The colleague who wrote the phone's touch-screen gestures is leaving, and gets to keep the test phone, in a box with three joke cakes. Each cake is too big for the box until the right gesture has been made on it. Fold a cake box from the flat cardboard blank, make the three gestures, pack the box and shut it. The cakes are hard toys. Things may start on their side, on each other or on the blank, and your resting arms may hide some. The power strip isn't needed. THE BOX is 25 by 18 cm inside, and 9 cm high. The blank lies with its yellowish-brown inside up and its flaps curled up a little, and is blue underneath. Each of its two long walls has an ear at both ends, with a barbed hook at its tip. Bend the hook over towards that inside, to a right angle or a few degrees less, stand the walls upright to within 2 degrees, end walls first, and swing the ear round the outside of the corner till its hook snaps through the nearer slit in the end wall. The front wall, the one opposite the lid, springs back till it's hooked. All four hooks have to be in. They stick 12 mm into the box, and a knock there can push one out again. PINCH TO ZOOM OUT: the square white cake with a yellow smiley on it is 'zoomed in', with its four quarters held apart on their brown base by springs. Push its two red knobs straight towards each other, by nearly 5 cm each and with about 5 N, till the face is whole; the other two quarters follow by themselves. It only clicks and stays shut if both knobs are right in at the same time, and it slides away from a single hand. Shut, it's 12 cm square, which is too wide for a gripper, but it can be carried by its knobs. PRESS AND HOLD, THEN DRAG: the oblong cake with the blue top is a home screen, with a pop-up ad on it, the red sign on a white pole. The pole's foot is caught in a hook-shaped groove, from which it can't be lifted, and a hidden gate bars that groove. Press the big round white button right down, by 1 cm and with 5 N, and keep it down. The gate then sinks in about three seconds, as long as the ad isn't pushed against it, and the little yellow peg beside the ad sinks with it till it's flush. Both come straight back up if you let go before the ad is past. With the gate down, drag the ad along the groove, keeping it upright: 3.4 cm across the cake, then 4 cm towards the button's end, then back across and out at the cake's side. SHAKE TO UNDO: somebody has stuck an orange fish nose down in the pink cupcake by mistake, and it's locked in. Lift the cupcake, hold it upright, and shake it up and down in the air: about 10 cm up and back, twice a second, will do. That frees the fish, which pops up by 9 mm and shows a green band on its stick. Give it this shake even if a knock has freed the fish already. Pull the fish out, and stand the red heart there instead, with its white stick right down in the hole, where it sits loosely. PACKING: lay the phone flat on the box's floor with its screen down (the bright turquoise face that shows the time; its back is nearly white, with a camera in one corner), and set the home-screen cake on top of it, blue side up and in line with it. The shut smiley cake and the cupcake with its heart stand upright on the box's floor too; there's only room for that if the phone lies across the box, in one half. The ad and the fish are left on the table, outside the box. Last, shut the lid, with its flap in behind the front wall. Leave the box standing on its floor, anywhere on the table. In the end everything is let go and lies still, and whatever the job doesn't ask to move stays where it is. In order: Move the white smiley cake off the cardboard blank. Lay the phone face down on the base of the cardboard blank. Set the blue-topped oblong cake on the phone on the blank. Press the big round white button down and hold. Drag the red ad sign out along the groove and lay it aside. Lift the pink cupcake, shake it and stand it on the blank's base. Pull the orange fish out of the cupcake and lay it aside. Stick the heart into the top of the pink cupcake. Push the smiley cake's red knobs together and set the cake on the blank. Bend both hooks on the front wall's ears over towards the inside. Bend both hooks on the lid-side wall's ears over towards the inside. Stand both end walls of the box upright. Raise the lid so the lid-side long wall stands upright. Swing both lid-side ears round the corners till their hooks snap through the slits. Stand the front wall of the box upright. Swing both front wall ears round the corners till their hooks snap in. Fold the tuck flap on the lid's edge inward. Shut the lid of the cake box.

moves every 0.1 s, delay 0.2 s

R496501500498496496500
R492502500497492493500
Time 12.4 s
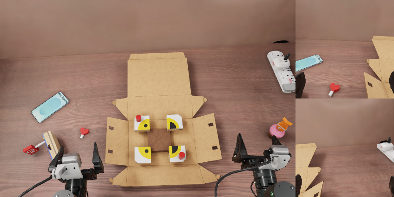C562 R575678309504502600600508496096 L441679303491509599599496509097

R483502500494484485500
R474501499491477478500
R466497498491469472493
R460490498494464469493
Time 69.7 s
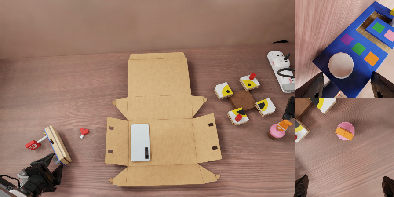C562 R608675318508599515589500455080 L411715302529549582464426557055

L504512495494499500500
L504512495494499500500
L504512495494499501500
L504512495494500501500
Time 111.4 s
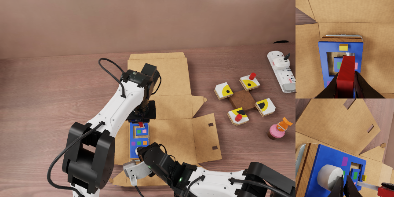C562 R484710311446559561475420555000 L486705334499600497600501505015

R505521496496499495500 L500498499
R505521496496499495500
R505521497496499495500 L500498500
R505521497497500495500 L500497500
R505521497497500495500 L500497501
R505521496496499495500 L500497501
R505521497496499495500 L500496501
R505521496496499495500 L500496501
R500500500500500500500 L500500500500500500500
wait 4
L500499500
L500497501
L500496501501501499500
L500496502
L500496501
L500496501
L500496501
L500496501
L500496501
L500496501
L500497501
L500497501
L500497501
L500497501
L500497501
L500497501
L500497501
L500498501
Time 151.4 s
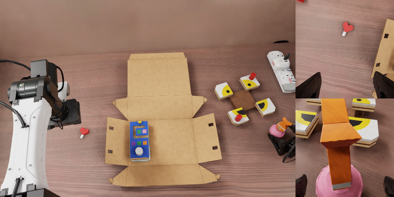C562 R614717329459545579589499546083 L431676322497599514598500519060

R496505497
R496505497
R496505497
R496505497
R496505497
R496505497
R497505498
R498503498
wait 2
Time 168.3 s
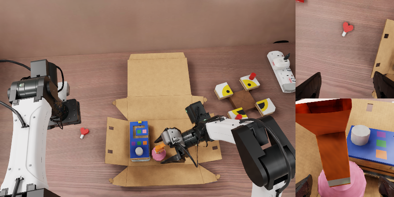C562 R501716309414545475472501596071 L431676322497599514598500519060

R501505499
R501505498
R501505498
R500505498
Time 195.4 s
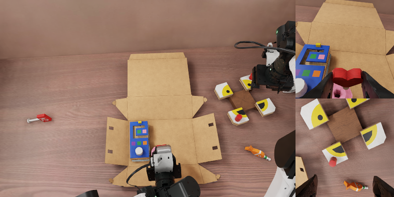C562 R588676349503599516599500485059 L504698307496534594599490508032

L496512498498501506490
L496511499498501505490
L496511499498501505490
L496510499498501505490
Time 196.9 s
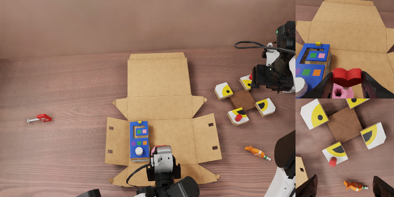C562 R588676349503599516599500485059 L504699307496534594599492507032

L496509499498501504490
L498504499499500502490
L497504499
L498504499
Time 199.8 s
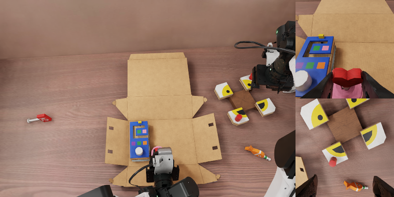C562 R588676349503599516599500485059 L502705307493537592600501507032

L500506500
L500503500
hold
hold
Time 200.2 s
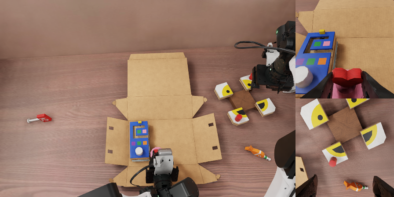C562 R588676349503599516599500485059 L501708307491539592600505507032

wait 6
L501500501500500500525
L501500501500500500525
L501500500500501499521
L501498501
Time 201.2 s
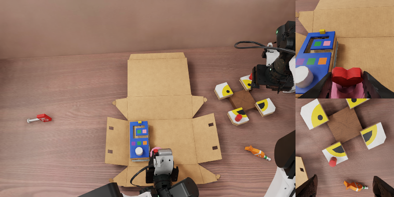C562 R588676349503599516599500485059 L501708307491539592600506508045

hold
hold
hold
hold
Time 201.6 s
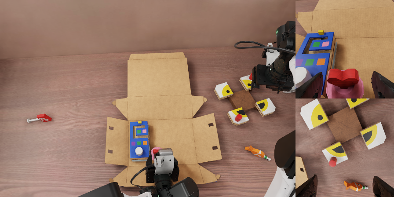C562 R588676349503599516599500485059 L502708307492538592600505507056

hold
hold
hold
hold
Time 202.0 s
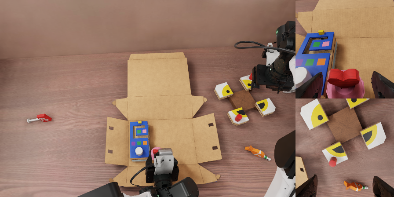C562 R588676349503599516599500485059 L502708307492538592600505507056

L501498500
L501498500
L501498500
L501497500
L501497500
L501497500
L501498500
R498503498498496500500 L504488493501499498500
R496507495497491500500 L507479486502500496500
R491510492497481499500 L511468477503499493500
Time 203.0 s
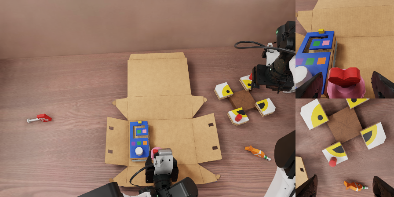C562 R588676349503599516599500485059 L501709307491539592600507507056

R486512490496472499500 L516460470505499490500
R483511489497464499500 L506461473500498488500
R480509489498459498500 L496463480495497485500
R479511488497456498500 L469468499485496486500
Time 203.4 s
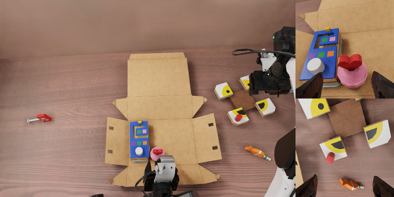C562 R587681347501599510600499500059 L500703298490542590599513504056

R480513487496455498500 L450475513475497489500
R482514488496457498500 L438478520468499493500
R484514488496458498500 L439484517464506498500
R486510490497463498500 L449489515460511498500
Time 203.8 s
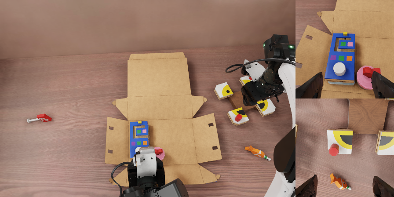C562 R583687343499600504592499538059 L485690299489556582599500514056

R490508491498468498500 L456486517459514495500
R494504494499476498500 L460485517462516492500
R496501496499482498500 L463484518465517490500
R498499499500488499500 L472483518473516489500
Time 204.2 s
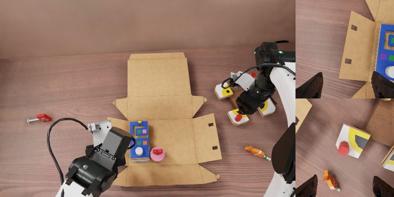C562 R579692340499600499575502566059 L457686305483585550597506522056

R499499500500493499500 L478483519480515490500
R499499500500495499500 L488487516487513492500
R499499500500496499500 L493490513492510495500
R499499500500497499500 L500494509496507496500
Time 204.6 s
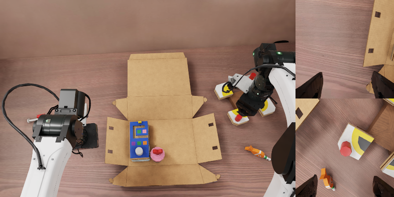C562 R579693340499600498569502573059 L443681309493598519599504515056

R499499500500497499500 L502496507498505497500
R499499500500497499500 L503497506499503498500
R499499500500497498500 L503497505
R499499500500497498500 L503498505
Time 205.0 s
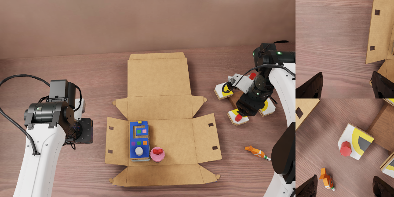C562 R579693340499600498568502573059 L441680310497599515600502508056

R499499500500497499500 L503498505
R499499500500497499500 L503498505
R499499500500497499500 L503498505
R499499500500497499500 L503498505
R499499500500497499500 L503498505
R499499500500497499500 L502499504
L502499502
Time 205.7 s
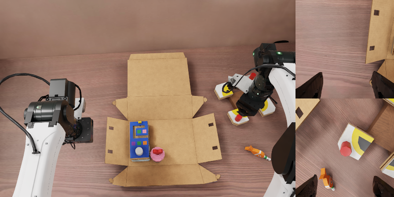C562 R579693340499600498568502573059 L441680311497599515600502508056

hold
hold
hold
hold
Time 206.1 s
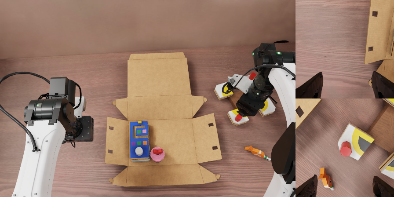C562 R579693340499600498567502575059 L441679312498599514600501507056

hold
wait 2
R500509498
R501519497
R501531493500499500500
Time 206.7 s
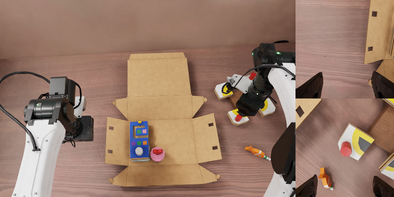C562 R579693340500600498566502575059 L441679312498599514600501507056

R502536492
R502532492
R502528492
R502527493
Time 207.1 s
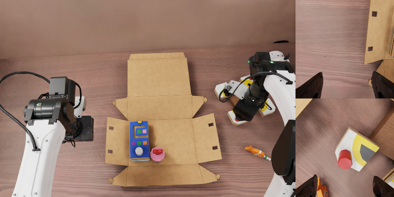C562 R579703340500600500565500576059 L441679312498599514600501507056

R501528493497500500500
R502526493496501500500
R501527494496501501500
R501519496497501501500
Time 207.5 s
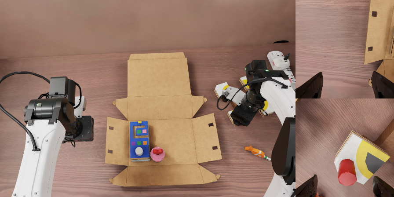C562 R579710339500600501565499576059 L441679312498599514600501507056

R501510497498501500500
R501505498
R501506498
R501506498
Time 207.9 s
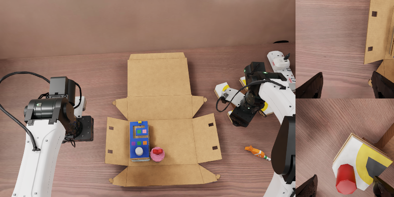C562 R579713339500600501565499576059 L441679312498599514600501507056

R501506498
R501506498
R501506498
R501506498
R500506497
R500505497
R501505497
R501504498
R500504498
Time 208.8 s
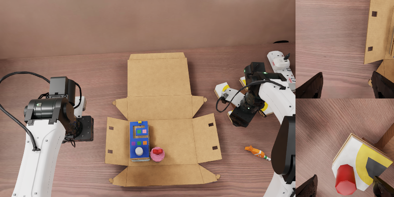C562 R579713339500600501565499576059 L441679312498599514600501507056

R501504498
R501504498
R501504498
R500504498
R501504498
R500504498
R500504498
R501503498
R500504498499501501460
R500503498499501500460
R500503498499501500461
R500503497498501501478
R500503497498501501479
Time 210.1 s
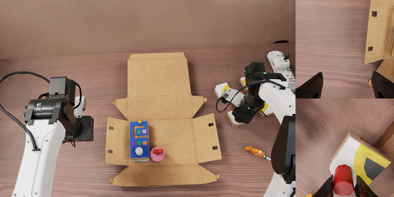C562 R579713340501600501565498576021 L441679312498599514600501507056

R500503498498501501479
R500503498
R500503498
R500503498
R499503498
R499503498
R499503498
R500503498
R500503498
R500503499
R499503499
R499503499
R499503499
R499503499
R499503499
R500491502500500500490 L505500502502503499500
R500478504502500500490 L511500505504507498500
R496464502503497500490 L522501510507513496500
R492452504505494500490 L532502513509519494500
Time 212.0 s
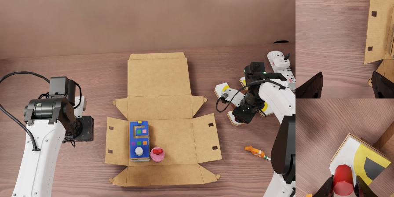C562 R579713339501600500565499576021 L442679312499599515600500507056

R480437500507484500490 L541503515511524492500
R468424497511474500490 L544504516512528492500
R457423491513464500490 L547504517512530491500
R452428486514460501490 L548506516511530491500
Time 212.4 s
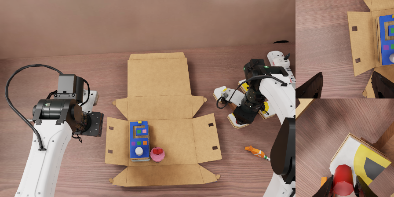C562 R577707335500600492563507578021 L449679318506597524600496491056

R454452479510458501490 L549510516510531491500
R457472473506457502490 L549515516509531492500
R459487472505457501490 L548512516510531492500
R458494471504457501490 L547506516512531491500
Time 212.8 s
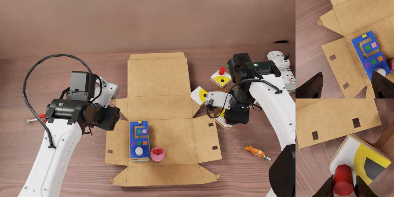C562 R560689327501600496524504597021 L465678329525589538591493458056

R457494473505458502490 L544502515512529492500
R458492477507459503490 L542499514512528492500
R464491481507465503490 L536496512511523493500
R469490484506470503490 L530491512511519493500
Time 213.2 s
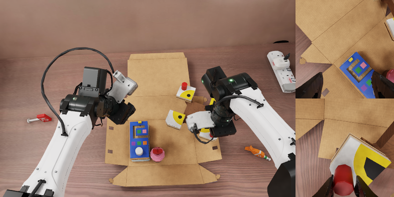C562 R545691316503600494481507598021 L478679336542581540574494433056

R479490490505478503490 L523490508509514495500
R486489494505484503490 L518492506507511496500
R492488498506490503490 L513495503504508497500
R495488500506494503490 L509496502503505497500
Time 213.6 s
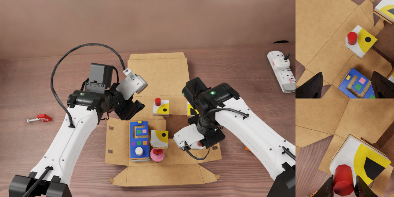C562 R536693311504600494454507589021 L485678340553576539562497421056

R497488501506496503490 L507497501502504498500
R498487502506497503490 L506497501502503498500
R498487501506497503490 L505497501502502498500
R498487501506497503490 L505498501
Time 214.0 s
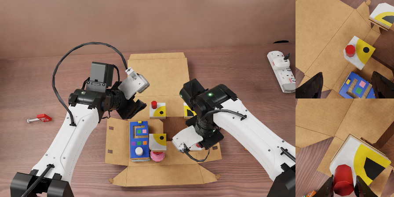C562 R535693310504600494450507587021 L486678340555574538558498419056

R497487501506497503490 L505498501
R497486502506497503490 L504499500
R497486502506497504490 L504499500
R497486502506497504490 L504499500
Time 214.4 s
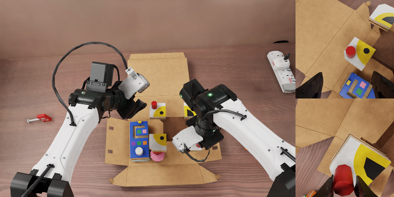C562 R535693310504600494450507586021 L486678341555574538558499419056

R497486502506497504490 L504499500
R497486502506497504490 L504499500
R497486502506498504490 L504499500
R497486501506498504490 L504500499
R497486501506498503490 L503501498
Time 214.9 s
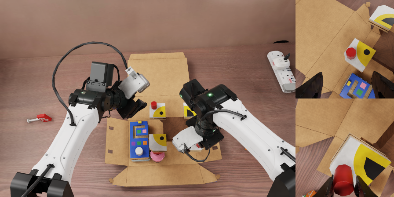C562 R535693310504600494450507586021 L487677341556573539558499419056

R497486501506498503490 L502501498
R497486502506498504490 L501501498
R497486502506498504490 L501502498
R497486501506498504490 L501502498
R497486502506498504490 L501502498
R497486501506498503490 L501502498
R497486501506498504490 L501502498
R497486502506498504490 L501502498
R497486501506498504490 L500502498
R497486501506498504490 L500502498
R497486501506498504490 L505516499497500501500
R497486501506498504490 L511531500495500501500
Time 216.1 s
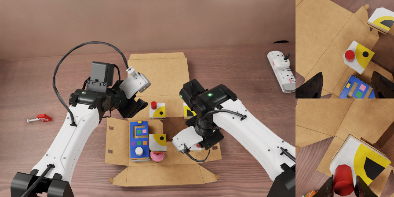C562 R535693310504600494450507586021 L487677341557572539557499418056

R497487501506498503490 L515542502495500502500
R498488501504498503490 L515547503494498502500
R498494501502498502490 L511539504495497503500
R498497501 L508532504495496503500
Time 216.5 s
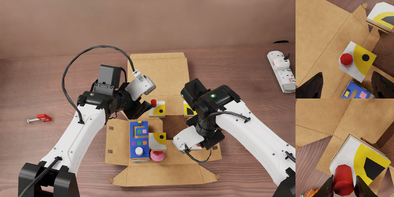C562 R534691310502600497449504586021 L491682342558572538555499416056

R498496501 L506528505496496502500
R498497501 L506527506497496502500
R498496501 L505526504496496502500
R498496501 L504524503496497503500
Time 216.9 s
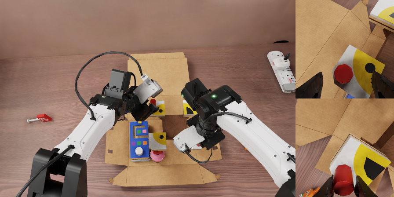C562 R534690310502600498448502586021 L497692345559572536554498416056

R498496501 L499510504499497502500
R497496501 L495501506500497502500
R496496500 L494501505500497502500
R496496500 L494501505500497502500
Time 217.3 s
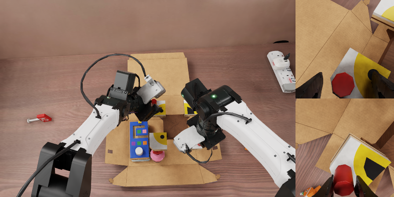C562 R535690310503600499448503586021 L500695346559572536554498416056

R496496500 L494501505500497502500
R496496500 L494501505500497502500
R496496500 L494501505500497502500
R496496500 L494501505500497502500
R497496500 L495501505500497502500
R497497500 L496501504500497502500
R497497501 L497501503
R498497501 L497501503
R498497501 L497501502
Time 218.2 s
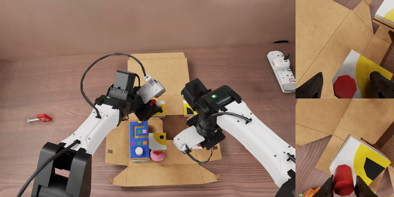C562 R534690310502600498448503586021 L499694346558572537555498417056

R498497501 L497501502
R499497501 L498501502
R499497501 L498501502
R499497501 L498501502
R499497501 L497501502
R499497502 L497501502
R499497502 L498501502
R499497501 L498501501
R499497501 L498502501
R499497502 L498502501
R499498502 L499502500
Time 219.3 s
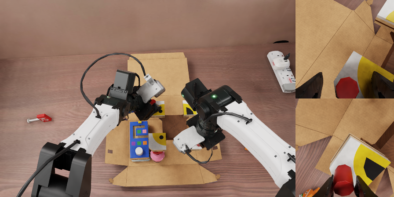C562 R534690310501600498448502585021 L499694347558572538556499417056

R499498502 L499502500500500500460
R499497502 L498502500500500500460
R500498502 L499502500499500501464
R501498502 L499502500499500501479
R501498502 L499502500500500500480
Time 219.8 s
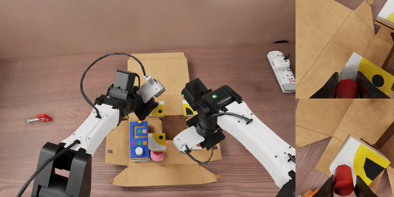C562 R534690310500600498447502585021 L499694347557572538556499417021

R501498502 L499502500500500500480
R501498502 L500503500
R501498502 L500502500
R501498502 L499503500
R501498502 L499502500
R501498502 L500503500
R501498502 L500502500
R501498502 L499503500
R501498502 L499503500
R501498502 L500502500
R501499502 L500502500
R501498502 L499503500
R501499502 L499503500
R501499502 L500502500
R496500507 L504502493
R491500513 L509501487
R486501517 L510500483
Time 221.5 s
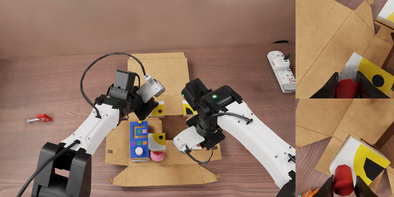C562 R534690310500600498447502585021 L499694347557572538556499417021

R479505519 L513502477
R477508519 L515505474
R477509518 L517506472
R477509517498503500490 L518506471
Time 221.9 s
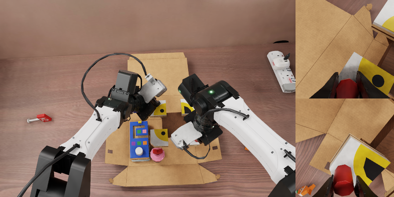C562 R532688314502600500446501584021 L501692346557571541558499419021

R477509517498503500490 L518505471
R479510516498503501490 L517506473
R485510511498503501490 L512506478
R489510506498504500490 L509507481499503501490
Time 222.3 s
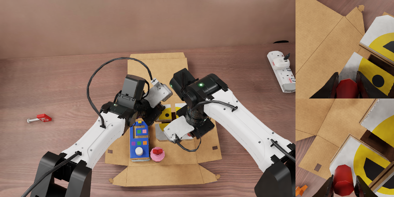C562 R527688319502600500445501584021 L505692341557572541559499419021

R491510503498504500490 L506507483499503501490
R491510503498504500490 L505507484498503501490
R492510503498504501490 L505507485498503502490
R492510503498504501490 L505507485498503501490
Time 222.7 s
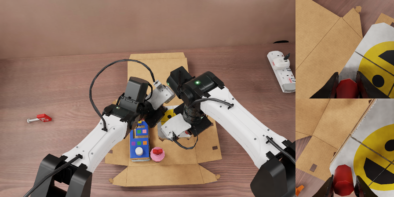C562 R526689320502600500445501583021 L506691340556571542560500420021

R492510502498504501490 L506507485499503501490
R492510502498504501490 L505507485498503501490
R492510502498504501490 L505507484498503502490
R492510502498504501490 L505507485498503502490
R492510502498504501490 L505507485498503502490
R492509502497504501490 L505507485498503501490
R492509502497504501490 L505507485498503501490
R492509502498504501490 L505507485498503501490
R493509501498504501490 L506507484498504501490
R493509501498504501490 L506507484498504501490
R494509502498504501490 L506506485498504501490
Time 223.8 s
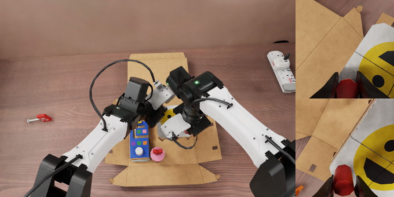C562 R525689320502600501445501583021 L506691340556572542560500420021

R494509502498504501490 L507506485498504501490
R494509502498504501490 L507506485498505501490
R494509502498504501490 L507506485498505501490
R494509502498504501490 L507506485498505501490
R494508502498504501490 L507506485498505501490
R495507502498504501490 L508505486499505500490
R496506502499503501490 L509503486499505500490
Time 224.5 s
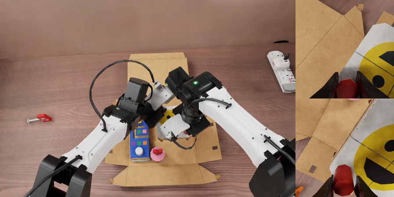C562 R525689320502600500445501584021 L506692340554572542561500421021

R497504502499503501490 L509502486499506499490
R497503503500503501490 L510501487499506499490
R497503502499503501490 L510501487499506499490
R497503503500503501490 L510501487499506499490
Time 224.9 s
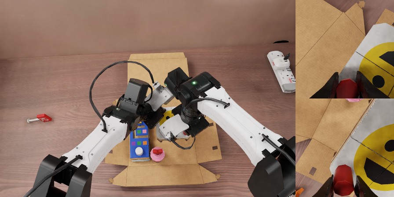C562 R524690320502600499445502584021 L505693340554573543562500421021

R497503503500503501490 L510501487499506499490
R497503503500503501490 L510501487499506499490
R497503503500503501490 L510501487499506499490
R497503503500503501490 L510501487499506499490
R497503503500503501490 L510501487499506499490
R498503503500503501490 L510501487499506499490
R498503503 L510501487499506499490
R498503503 L507501490500504499490
R498503502 L503500496500501500490
R498503503 L500500499500500500490
R498503503
R497503503
R498503503
R498503503
R498503503
R498503503
R498503502
R498503502
R498503502 L502500499
R499503502 L502500498
R499502501 L502500498
